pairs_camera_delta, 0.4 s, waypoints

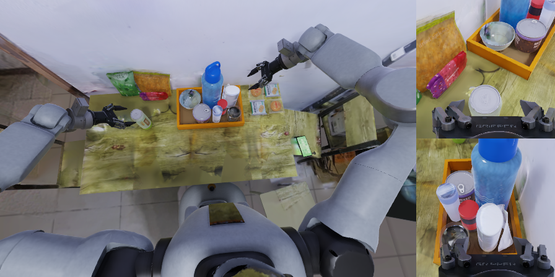R 197 -270 821, -58 21 79, -1 -97 25, 69. L -367 -110 811, 52 -17 84, 59 78 -20, 86. Camera 957, 1 -26 -97

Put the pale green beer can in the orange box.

R: position x=+0 y=+0 z=+0 rotation rx=-0.3 ry=+0.3 rz=+0.2 grip=-1 | L: position x=-17 y=+4 z=+7 rotation rx=+0.0 ry=-0.1 rz=-0.4 grip=+1
